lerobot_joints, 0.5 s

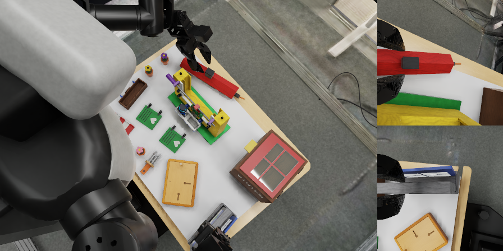R joints -101 -118 143 -140 91 -49 36, 115 -356 192, 13 3 -99, -14 99 1, 21. L joints -31 30 -46 -68 1 22 -48, 486 124 93, 17 -55 -82, -95 -30 0, 41. Camera 117 -236 1142, 15 19 -97, 78 -62 0
{"right_j1.pos": -101.5, "right_j2.pos": -117.6, "right_j3.pos": 142.9, "right_j4.pos": -140.1, "right_j5.pos": 90.9, "right_j6.pos": -48.9, "right_j7.pos": 36.2, "right_grip.pos": 23, "left_j1.pos": -30.9, "left_j2.pos": 29.9, "left_j3.pos": -46.1, "left_j4.pos": -68.4, "left_j5.pos": 1.4, "left_j6.pos": 22.4, "left_j7.pos": -48.3, "left_grip.pos": 45}

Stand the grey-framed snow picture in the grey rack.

{"right_j1.pos": -102.6, "right_j2.pos": -116.1, "right_j3.pos": 144.0, "right_j4.pos": -138.6, "right_j5.pos": 90.5, "right_j6.pos": -48.2, "right_j7.pos": 35.4, "right_grip.pos": 0, "left_j1.pos": -30.9, "left_j2.pos": 29.9, "left_j3.pos": -46.1, "left_j4.pos": -68.4, "left_j5.pos": 1.4, "left_j6.pos": 22.4, "left_j7.pos": -48.3, "left_grip.pos": 45}
